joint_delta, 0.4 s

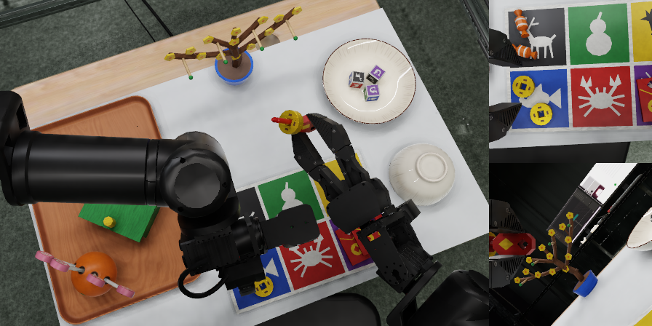R joints 19 -38 32 -115 -160 0 22, 404 -63 166, 87 50 0, -38 66 -64, 28. L joints -69 31 -99 -116 123 71 61, 201 47 65, 1 0 -100, -96 -27 -1, 48. Camera 150 39 877, 26 0 -96, -1 -100 0

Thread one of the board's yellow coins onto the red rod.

R500500500500500500500472 L487495482496490488483499
